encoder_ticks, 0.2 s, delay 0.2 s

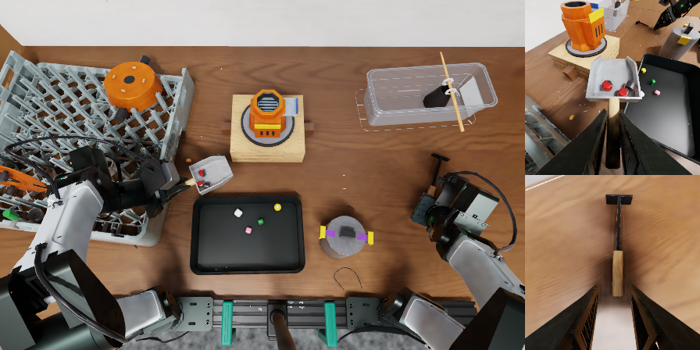R joints -27 76 22 -1 -4 -5, 256 -377 25, 53 -21 -82, -37 -93 0, 39. L joints 23 87 48 -50 58 89, 274 217 121, 35 -76 -55, -91 -42 0, 14. Camera 64 35 789, 33 1 -94, 1 -100 0
1746,2910,2294,2036,2005,1991,39,2310,3035,2591,1484,2702,3058,14

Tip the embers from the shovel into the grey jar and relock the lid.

1788,2733,2392,1795,1995,1865,40,2310,3035,2591,1484,2702,3058,0
